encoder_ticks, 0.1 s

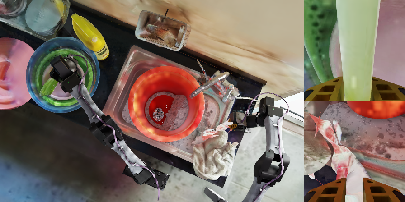R joints 9 142 112 -80 -47 -107, 380 -44 219, -35 68 -65, 92 36 -13, 13. L joints 60 145 132 -41 -17 71, 267 798 274, 3 64 -77, -8 -76 -64, 21. Camera 141 263 1675, 13 5 -99, 40 -92 0
2156,3661,3323,1137,1517,831,13,2736,3696,3550,1586,1859,2860,21

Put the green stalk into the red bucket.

2164,3689,3312,1141,1552,828,0,2736,3695,3562,1581,1868,2859,10
